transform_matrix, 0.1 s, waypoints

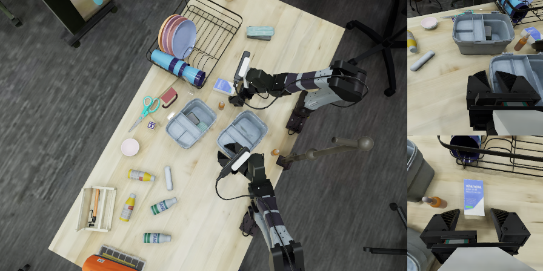R 325 -206 33, 67 7 -74, 11 -99 1, 87. L 242 81 92, 82 -27 -51, -32 -95 -1, 30. Camera 239 257 1244, 9 -16 -98, -90 -45 -1
right matrix: 0.735 0.108 0.669 0.325 0.084 -0.994 0.068 -0.206 0.672 0.006 -0.740 0.033; gripper: 0.087
left matrix: 0.479 -0.323 0.817 0.242 -0.174 -0.946 -0.272 0.081 0.861 -0.012 -0.509 0.092; gripper: 0.030

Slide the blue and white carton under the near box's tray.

right matrix: 0.733 0.109 0.672 0.325 0.083 -0.994 0.070 -0.206 0.675 0.004 -0.737 0.033; gripper: 0.045
left matrix: 0.478 -0.321 0.818 0.242 -0.169 -0.947 -0.272 0.082 0.862 -0.008 -0.507 0.091; gripper: 0.000
